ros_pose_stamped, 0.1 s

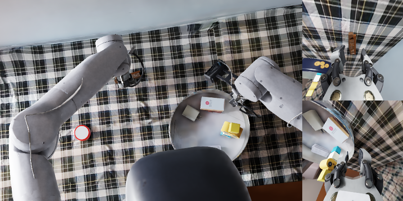R 365 -267 102, -1 -1 -100, 64 -77 0, 31. L 492 83 42, 2 -8 -100, 99 16 1, 45. Camera 175 31 1277, 18 -2 -98, -11 -99 0
right_pose: {position: {x: 0.3653, y: -0.2673, z: 0.1020}, orientation: {x: 0.940, y: 0.341, z: -0.004, w: 0.002}}
right_gripper: {position: 0.0310}
left_pose: {position: {x: 0.4920, y: 0.0827, z: 0.0420}, orientation: {x: 0.649, y: 0.760, z: -0.024, w: 0.033}}
left_gripper: {position: 0.0452}

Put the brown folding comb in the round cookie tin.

right_pose: {position: {x: 0.3652, y: -0.2672, z: 0.1019}, orientation: {x: 0.940, y: 0.341, z: -0.003, w: 0.003}}
right_gripper: {position: 0.0303}
left_pose: {position: {x: 0.4892, y: 0.0810, z: 0.0223}, orientation: {x: 0.647, y: 0.761, z: -0.029, w: 0.031}}
left_gripper: {position: 0.0448}
